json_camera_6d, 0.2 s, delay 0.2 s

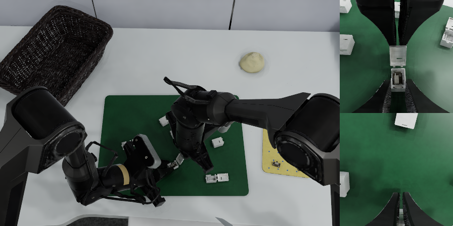R 43 96 904, 0 49 87, 52 74 -42, 4. L -8 131 905, 71 -5 70, 48 76 -44, 15. Camera 866, -1 -50 -86
{"right": {"position": [0.043, 0.096, 0.904], "rotation": [0.852, -0.456, 0.258, 0.524, 0.740, -0.422], "gripper": 0.004}, "left": {"position": [-0.008, 0.131, 0.905], "rotation": [0.509, -0.650, -0.564, 0.482, 0.758, -0.439], "gripper": 0.015}}

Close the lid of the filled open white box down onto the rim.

{"right": {"position": [0.023, 0.103, 0.897], "rotation": [0.857, -0.453, 0.248, 0.516, 0.742, -0.428], "gripper": 0.001}, "left": {"position": [-0.008, 0.131, 0.905], "rotation": [0.510, -0.651, -0.562, 0.482, 0.758, -0.439], "gripper": 0.012}}
